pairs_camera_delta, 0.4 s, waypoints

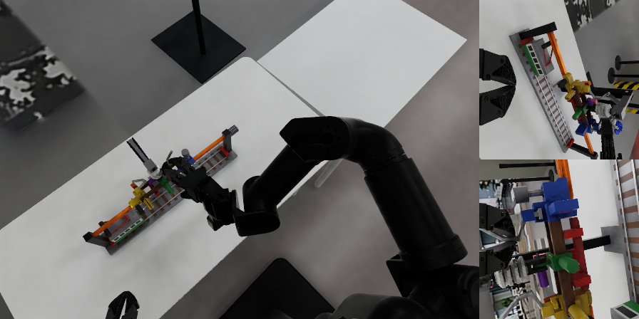R -207 12 873, -66 -41 64, -74 51 -44, 7. L -273 334 710, -11 -53 84, 99 -12 5, 0. Camera 1053, 0 -39 -92

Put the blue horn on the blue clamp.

R: position x=+0 y=-1 z=-1 rotation rx=+0.2 ry=-0.5 rz=+0.2 grip=+15 | L: position x=+0 y=+0 z=+0 rotation rx=+0.0 ry=-0.1 rz=+0.1
